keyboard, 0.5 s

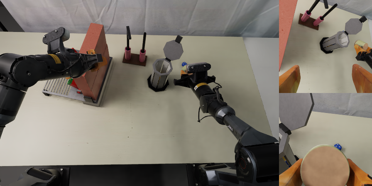R 248 687 414, -8 54 84, 99 -3 12, 54. L -113 482 310, 48 70 52, 84 -54 -5, 73. Camera 847, 5 91 41, 100 -5 0

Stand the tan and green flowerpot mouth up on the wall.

R> a40 r32 s29 i8 q3 j10 x42 L> d31 r18 s24 k5 e1 l12 z3
